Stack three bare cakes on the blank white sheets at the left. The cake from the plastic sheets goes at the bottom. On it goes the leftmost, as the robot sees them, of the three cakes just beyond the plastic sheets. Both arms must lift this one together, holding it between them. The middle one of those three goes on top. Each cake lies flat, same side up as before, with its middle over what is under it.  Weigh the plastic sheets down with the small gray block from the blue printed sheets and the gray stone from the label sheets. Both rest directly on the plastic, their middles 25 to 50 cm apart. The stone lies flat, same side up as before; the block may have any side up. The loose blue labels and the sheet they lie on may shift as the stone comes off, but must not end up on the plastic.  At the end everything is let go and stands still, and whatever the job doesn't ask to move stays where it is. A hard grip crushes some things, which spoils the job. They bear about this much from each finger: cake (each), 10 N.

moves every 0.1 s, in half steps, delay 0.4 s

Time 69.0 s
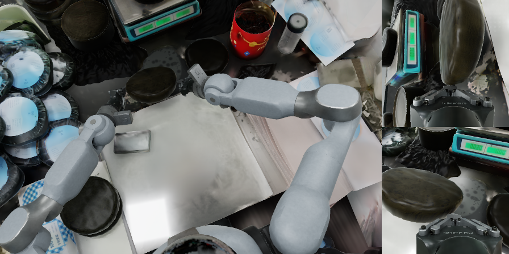C571 R488788396453575547570500572000e599694327 L439786390512559580516578440000e392724249

R465474450501492503500 L479478441500496500500
R465474450499494502500 L481476442500496500500
R464472448500492500500 L478476439500494500500
R462472451502492501500 L479478441
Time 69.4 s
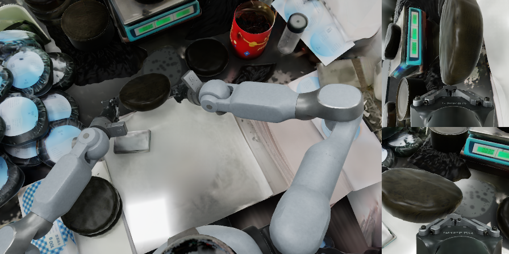C571 R483783387451575545567499574000e600693327 L434781378509559580518578441000e386724238

R465474450499492502500 L479478441500496500500e484496441
R460472446499492502500 L477476438500494500500e486496435
R462472451502492501500 L479480441
R463474449500492500500 L479478441500496500500
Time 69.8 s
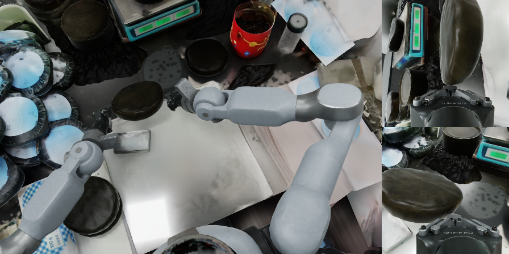C571 R477778377449575543564499577000e599692328 L428776367505559581521578441000e381721227

R461472444499492502500e479482513 L478476439501494498500
R463472449501492503500e477480514 L479478441500494500500
R464474448502490501500 L481478442500496500500
R463476445500492500500 L481478438500496500500e493476436
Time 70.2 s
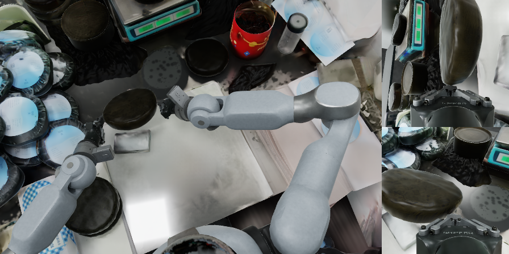C571 R470773367447575540560500580000e596691329 L422771354501559581523578443000e377718214

R462476447500492500500 L479480441500496500500e495476439
R461476449499492502500 L480482439500496500500
R459478443499490502500 L479482437500496500500
R462480447501492503500 L481486442500496500500
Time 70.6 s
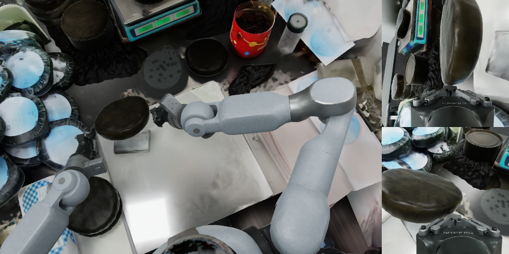C571 R465769358446575538557500582000e593689331 L417767343498559581526579444000e374712204

R462482447502492501500e463486515 L479488441500496500500
R460486442499490502500e456486516 L478490434498494499500
R463488445499490502500 L482492440
R464494446500492500500 L484494441500496500500
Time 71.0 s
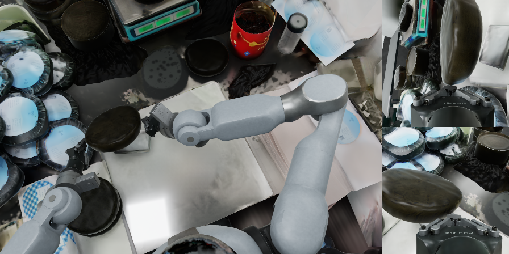C571 R459766348444575535553500585000e588688333 L412763331495558581528579445000e373704192

R460494442502492501500 L480496435500496500500
R461494444499492502500 L481500438500496500500
R462498440499492502500 L481500438500496500500
R459496439499492502500 L481500433498496499500
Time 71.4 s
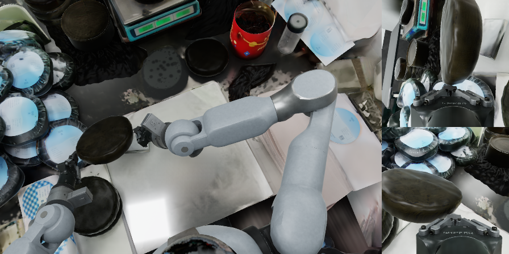C571 R452764338443575533549500587000e580687336 L406761318491559581532578447000e373688181

R461498438499490502500 L480500439497496501500
R461496444499492502500 L482500440500496500500
R460498440499492502500 L480500435500496500500e523402501
R460498442499492502500 L481502438498496499500e523410508
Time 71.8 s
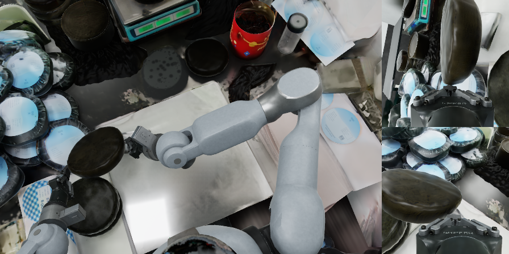C571 R445763329441575531546499589000e572688338 L401761307487558580534579448000e375673175

R463498445500492500500 L483500443500496500500
R464498448499492502500 L483498447
R468496454499494502500 L488500451498498499500
R477498468 L494498469
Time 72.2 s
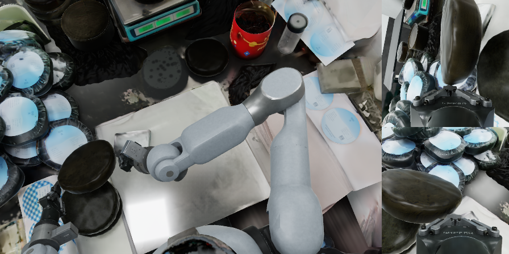C571 R439763318440575528541499591000e562690339 L395761294483559579536579449000e380655173

R479498474499496502500 L498498475500500500500
R481500474 L496498479
R482498477 L498498480500500500500
R483498480499496502500 L497498486
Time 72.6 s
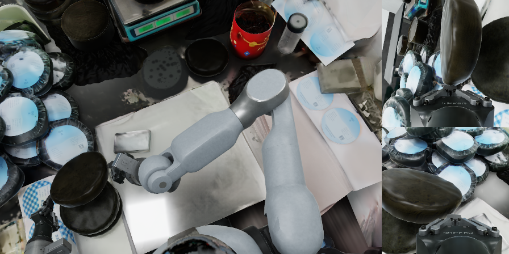C571 R433763309439575526538499592000e554691339 L391761284481559579537578450000e384644173

R486498483e488516497 L500498489
R490498487e494518498 L504496495
R488498486 L502496496
R487498486 L500496496
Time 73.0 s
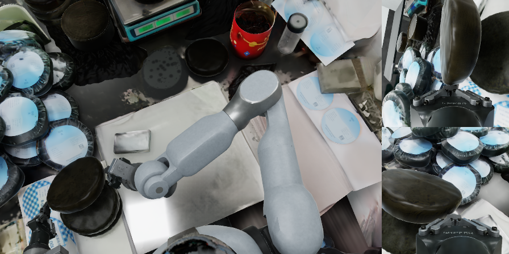C571 R431763305438575525537499593000e550692339 L389761279480559578538578451000e386640173

R487500484 L501498494
R488500482 L501498494
R489498485 L502496496
R491498490 L504496500
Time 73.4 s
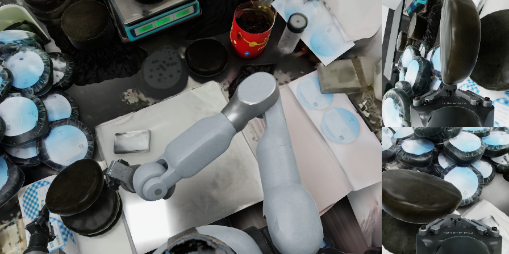C571 R430763304438575525536499593000e549694338 L388761277479559578538578451000e387638174

R492498492 L505496504
R494498493 L507496505
R494498493 L507496505
R494498493 L507496505
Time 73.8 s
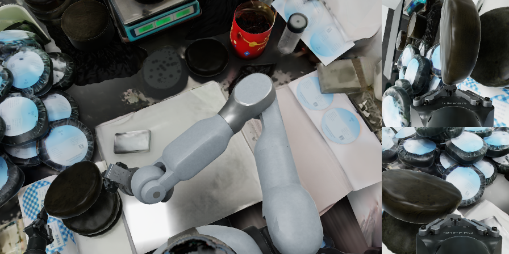C571 R429763302438575525536499593000e547695338 L387762276479559578538578451000e387637174

R494498493 L507496505
R494498493 L507496505
R494498493 L507496505
R493498495 L505496504
R493498495 L505496504
R495498496 L506496502
R495498496 L506496502
R495498496 L505496504
R496498494 L505496504
R496498494 L505496504
R495498496 L505496504
R495498496 L505496504
R495498496 L505496504
R495498496 L505496504
R495498496 L505496504
R495498496 L503496503
R495498496 L503496503
R499504491 L505502498
R504510486 L508510492
R507518483 L512514488
R507518483 L512514488
R507518483e505530493 L511516489
R507518483e505534493 L511516489
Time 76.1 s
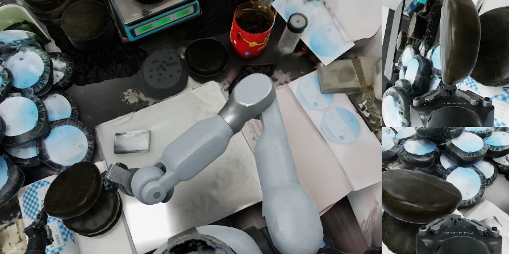C571 R429764301438575524536499593000e547696338 L387763275480559578538578451000e387638174

R507518483 L509516489
R506518485 L509516489
R506518485 L509516489
R509520484 L509516489
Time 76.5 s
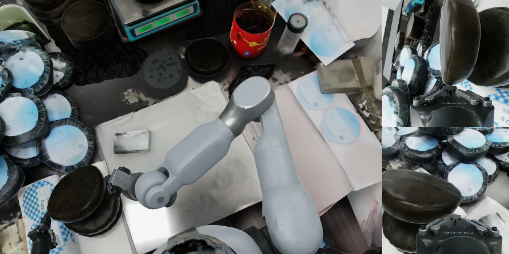C571 R431767299438574524536499593000e547699337 L389765272480559578538578451000e385640175

R506518485 L508516491
R506520485e505528493 L507516490
R504518486e506528492 L506516492
R505518487 L506516492
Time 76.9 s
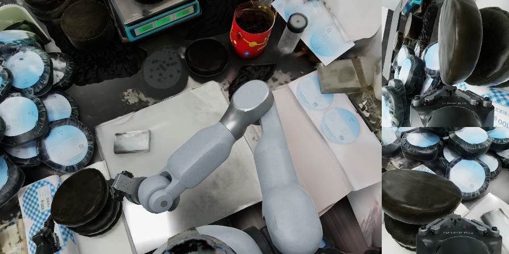C571 R433770297438574524536500593000e548703336 L391769270480559578538578451000e383643176

R504516491 L504514495
R504518491 L504512495
R501518492 L503512497
R501516492 L503512497
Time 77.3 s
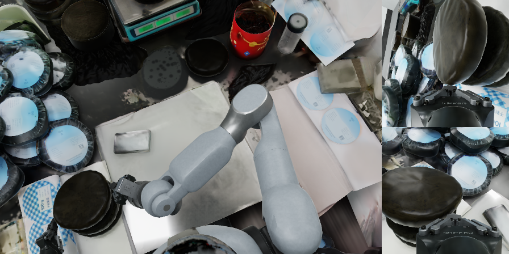C571 R434774294438574524536499593000e548707335 L392772268480559578538578451000e382646176

R503512497e509518495 L499506497
R504508500e513516495 L495502496
R508506501 L492500494
R509504504 L488500493
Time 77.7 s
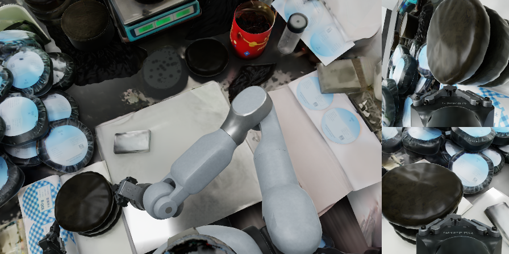C571 R435776293437574524536500593000e549709335 L393775267480559578538578451000e380649176

R511504509 L482502490
R512506512 L477502488
R510506513 L479502489
R507504509 L483502493
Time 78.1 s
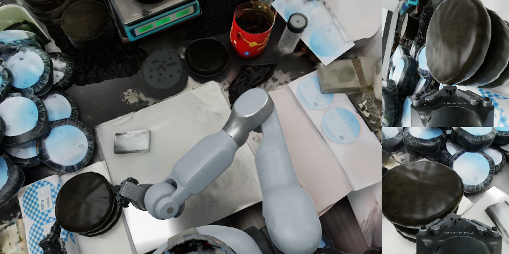C571 R436777293437574523535500594000e550711334 L393775267481559579539578451000e380649177

R503504508 L487502495
R502504510 L487502495
R502504510 L487502495
R502506510 L487502495
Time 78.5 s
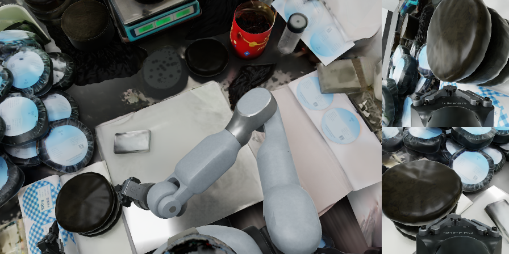C571 R437777293437574523535501594000e552710334 L392775266481559579539578451000e380648177

R502504510 L492500494
R502502505 L495500496
hold
hold
hold
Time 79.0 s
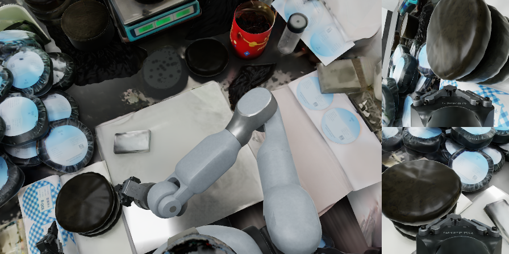C571 R437777294437574523535500594000e553710334 L391775265481559579538578451000e381648177

R523496517 L484488491
R548490531 L470474483
R560486538 L466470479
R560486538500502500500 L468472482
R541492526e561494494 L481482490
R540494528500506500500e559502490 L483486493500498500514
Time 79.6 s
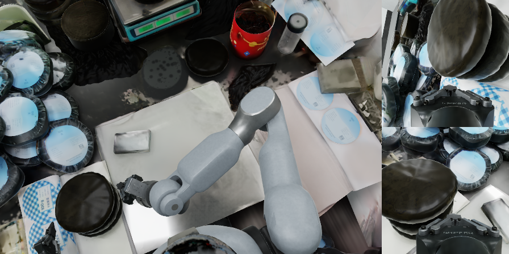C571 R440777296438574524535500593000e556709335 L389774264481559579538578450000e382645177

R549496534497512501500 L486484492501498498512
R549496538497512501500 L484482491502500501510
R547494537497512501500 L485484494502500501520
R550494545500512500500 L487484495500500500519
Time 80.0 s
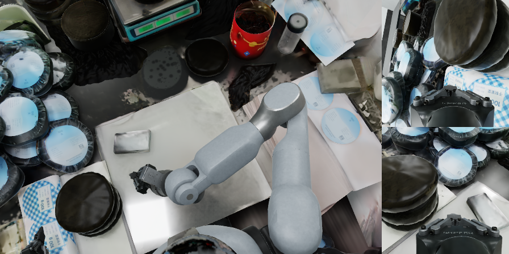C571 R450775304438574526537499593000e571705335 L384769261481559578537578450001e386637178

R550494545500512500500 L487482495500500500514
R551494543499512502500e568494473 L487482495500498500522
R553494544499512502500e571496467 L487484495500498500519
R554498542500512500500 L491486496500500500513
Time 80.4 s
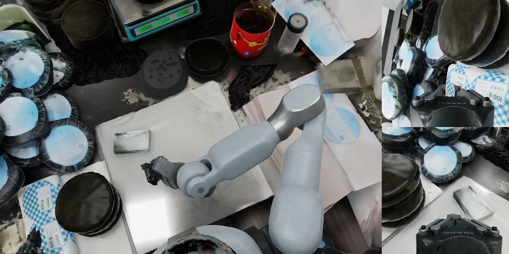C571 R460775312441575530545500589000e583703332 L381766259481559579538578451021e388633178

R551496543500512500500 L491486496501500498522
R551496543499512502500 L490484493500500500519
R550494545499512502500 L490484493500500500514
R552494546500514500500 L491484496500500500522
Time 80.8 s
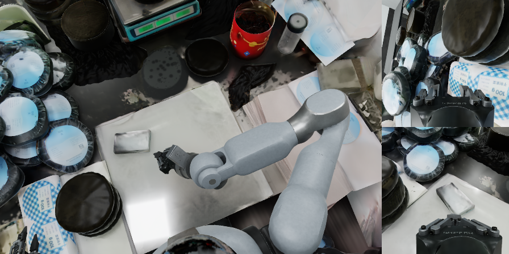C571 R471774322444575535553500585000e597700327 L378763258480559578538578451045e391629178

R554494547500514500500 L489484495500500500520
R550494541499512502500e550492458 L489484495502500501514e509486510
R554494542499512502500e549492456 L489486495502500501522e509486510
R559500540500514500500 L492486494500500500519
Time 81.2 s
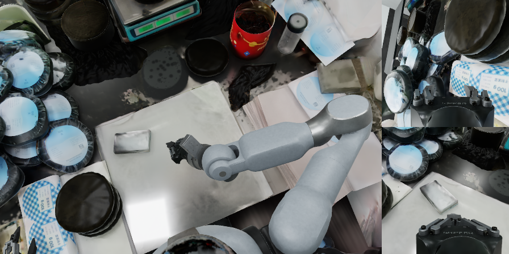C571 R482773331447575540560500580000e608697321 L377760256480559578538578451067e394625179

R556500541500512500500 L491484496500500500514
R556500537500512500500 L494492498
R562498544502514501500
R555496539502512501500
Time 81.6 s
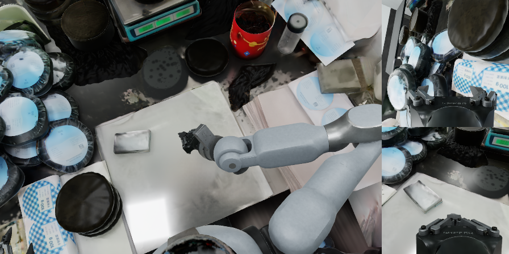C571 R493772340450574545567500574000e617694313 L375757255480559579538579451093e396622180

R558498538500516500514
R560498537500520500507
R559498534500520500505
R562498533500522500500
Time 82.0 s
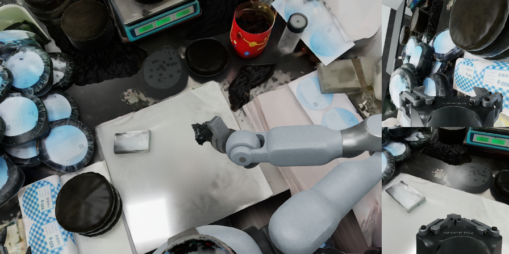C571 R505773348454574549573500568000e625690305 L374755255480559579537579451101e397621181

R566498535499524502500
R563500531499522502500
R564502527498522499508
R567502526498522499508
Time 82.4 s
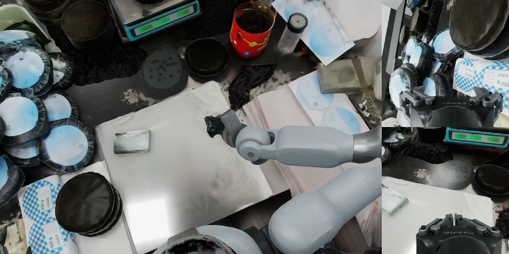C571 R517772355461575554582500558005e630687299 L374755254480559579538579451101e397621181

R564500527500522500506
R567502526500522500507
R568502525500524500506
R569504523500524500500
